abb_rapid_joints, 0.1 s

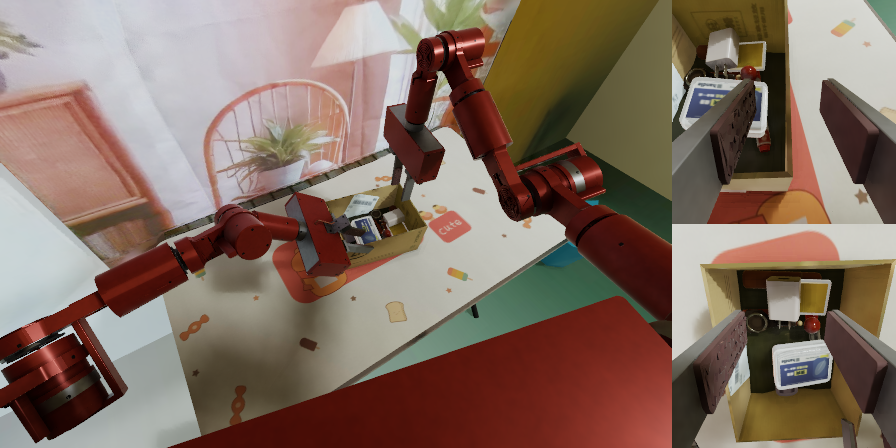R joints 165 -84 -105 -45 18 119 95, 573 -317 156, 0 -1 -100, -100 -3 0, 47. L joints -133 -111 163 -54 -56 38 31, 480 -191 119, 7 -79 -61, -100 -4 -7, 37. Torso joints 512. Base. Head -17 52. Camera 111 -17 692, 59 -18 -79, -29 -96 0
T_ROB_R: MoveAbsJ [165.5,-83.5,-104.7,-45.0,17.7,118.9,94.6], vmax, fine, tool0;
T_ROB_R: g_MoveTo 46.5;
T_ROB_L: MoveAbsJ [-133.3,-110.5,163.1,-54.3,-55.9,38.2,30.7], vmax, fine, tool0;
T_ROB_L: g_MoveTo 37.1;
Set_torso [512.1];
Set_base [0.0,0.0,0.0];
Set_head [-17.2,51.5];

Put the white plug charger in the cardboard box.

T_ROB_R: g_MoveTo 45.5;
T_ROB_L: MoveAbsJ [-133.4,-107.9,161.1,-62.6,-51.9,43.5,25.5], vmax, fine, tool0;
T_ROB_L: g_MoveTo 44.9;
Set_head [-17.1,51.5];
